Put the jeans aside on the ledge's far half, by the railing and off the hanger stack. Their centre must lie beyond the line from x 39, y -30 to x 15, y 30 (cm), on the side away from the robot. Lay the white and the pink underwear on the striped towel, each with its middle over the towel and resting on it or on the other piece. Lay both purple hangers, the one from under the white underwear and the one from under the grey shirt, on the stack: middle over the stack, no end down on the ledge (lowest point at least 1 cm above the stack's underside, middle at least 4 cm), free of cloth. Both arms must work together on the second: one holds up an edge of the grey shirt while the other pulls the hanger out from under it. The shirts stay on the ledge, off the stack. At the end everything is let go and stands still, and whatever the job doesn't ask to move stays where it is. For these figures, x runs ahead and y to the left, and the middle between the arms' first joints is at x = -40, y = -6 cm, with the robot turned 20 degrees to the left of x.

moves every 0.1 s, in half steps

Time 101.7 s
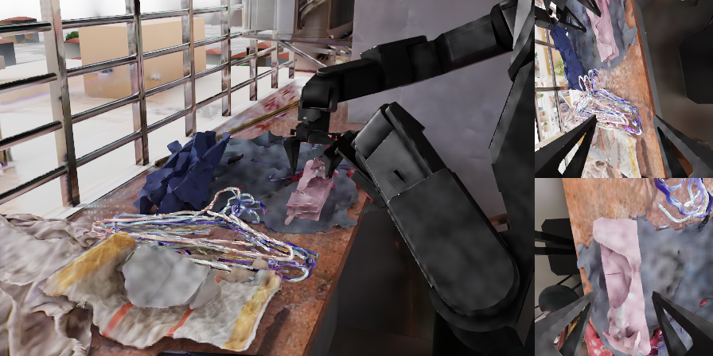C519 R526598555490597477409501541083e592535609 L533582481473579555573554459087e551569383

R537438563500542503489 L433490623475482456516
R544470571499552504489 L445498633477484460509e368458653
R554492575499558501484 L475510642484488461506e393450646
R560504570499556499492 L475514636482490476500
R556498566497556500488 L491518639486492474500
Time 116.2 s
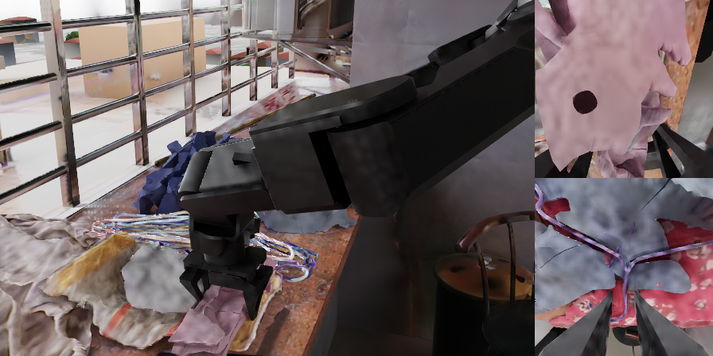C519 R557616616474596507531501595030e635531619 L487612432504599510593500464072e527526381

R499500501500500500470
R499500501500500500470
R501502501500500500483
R500502500500500500486
R501502499500500500486
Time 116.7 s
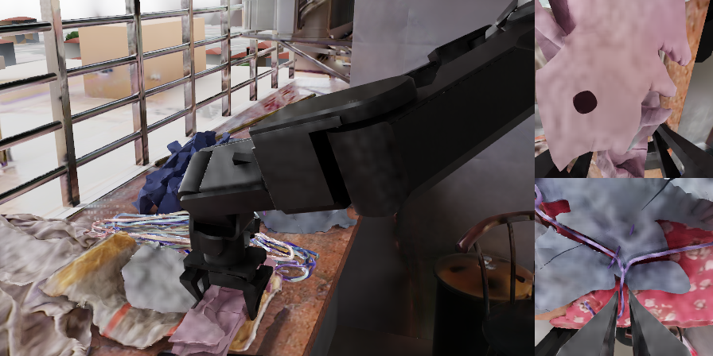C519 R557615616474596507531501595014e636530619 L487612432504599510593500464072e527526381

R500502500500500500486
R503482500
R501462499
R497430500
R492404503
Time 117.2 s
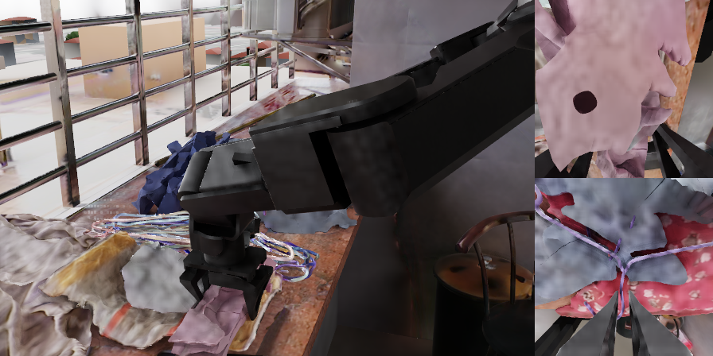C519 R559610615478597507531501595014e637528620 L487612432504599510593500464072e527526381

R482392505503500508490
R485398502502500507490
R486436498500498506490
R487464502502498507490
R492484503
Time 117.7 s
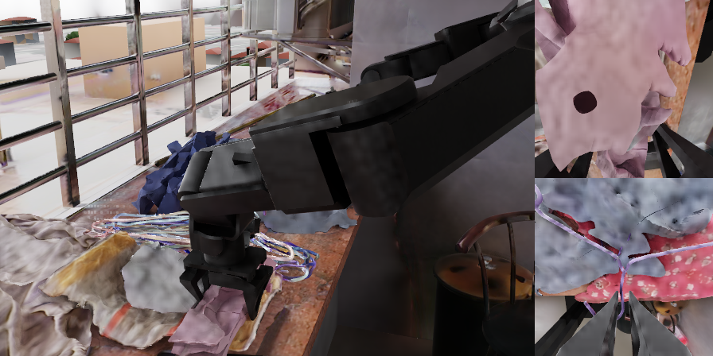C519 R558597615477597507531501595014e640522620 L487612432504599510593500464072e527526381

R495486503
R495486503
R495486503
R495486503
R495490503
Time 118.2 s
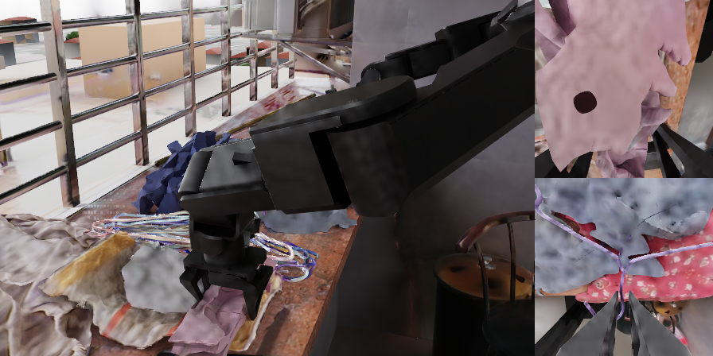C519 R557596615476597507531501595014e640522620 L487612432504599510593500464072e527526381

R496494502
hold
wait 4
R489492485500490500490 L500480500
R477484471500480500490 L500460500
R450470442501462501490 L497422500
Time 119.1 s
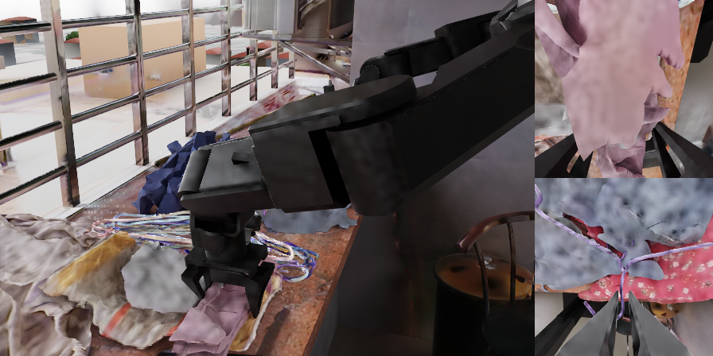C519 R555592613475597506522500598014e639522620 L488610433506599510594498465072e527525380

R430464416499446501490 L493392499
R413460393497436503490 L498378487505500507500
R414458396500436500490 L512382481507500507500
R414468396501438499490 L560408481520508510500
R411476401503442497490 L597428488535512515500
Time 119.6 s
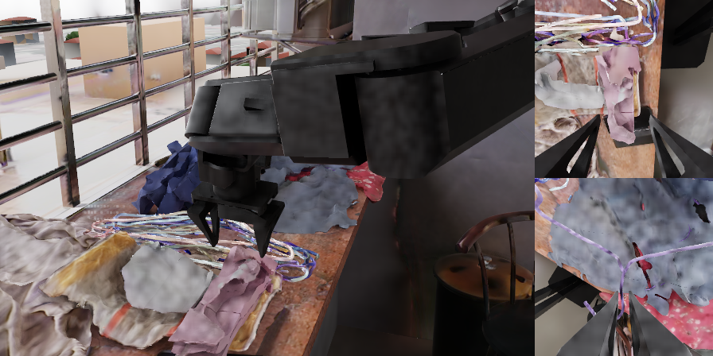C519 R535580587475596491465500594014e620527619 L493586434501598522593507463072e535513371

R413486403504444493490 L635454487543514517495
R408490402505446494490 L647470495546516520495
R407500400505450494490 L653482521543522530494
R408506402505452491490e358480443 L647492540536524541500
R410514403507454490490e356468430 L643504569531526544500
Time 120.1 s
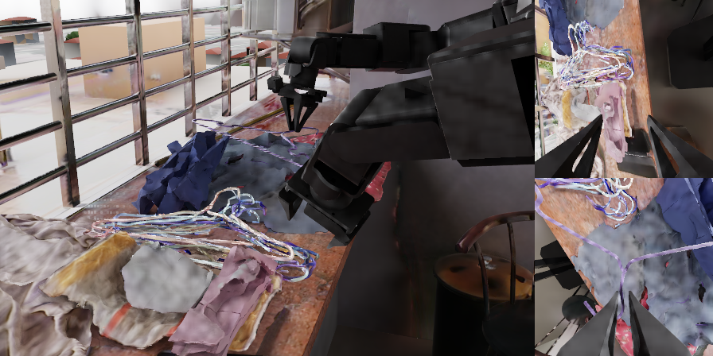C519 R514576561485598485424498565014e588528608 L519582438475578557576552462065e560508353

R408514404509456490490 L633522576521522546500
R408520402509458490490 L616526583521520543500
R410526400509458487490 L607528585520518537500
R408526404509460490490e372456361 L579526565515512525500
R406526407509464490490e381450337 L559520542511508512500
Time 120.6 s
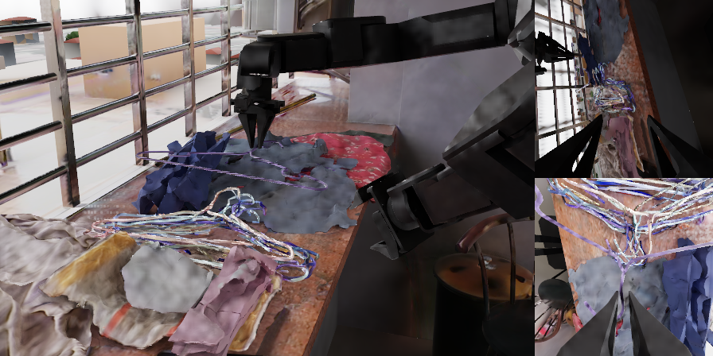C519 R493579534497599487403500525014e558522583 L539588456457554572544583464065e554518356

R435566453512478492490 L522504514503504508500e500528503
R459608480507496495490 L510504501e510508495
R495618512505506491490 L496492499
R509600514504506490490 L493490499
R506552505503502494516 L496492499
